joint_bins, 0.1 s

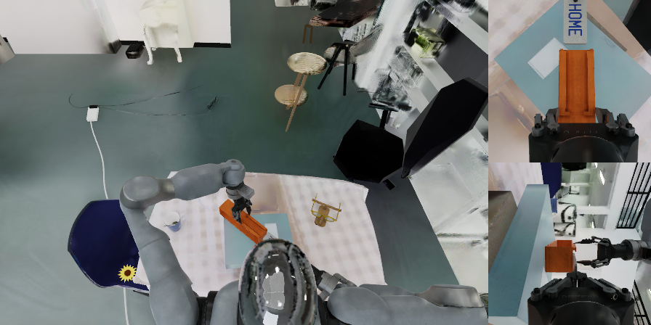R joints -18 9 -90 122 -47 -14 48, 292 -111 176, 63 78 -2, 0 2 100, 4. L joints -40 -57 87 -94 -34 13 68, 426 54 185, -16 -20 -97, -78 63 -1, 60. Camera -114 61 1258, 63 0 -78, 2 -100 1

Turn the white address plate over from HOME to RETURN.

128 128 128 127 152 155 133 0 128 128 128 128 128 128 128 48
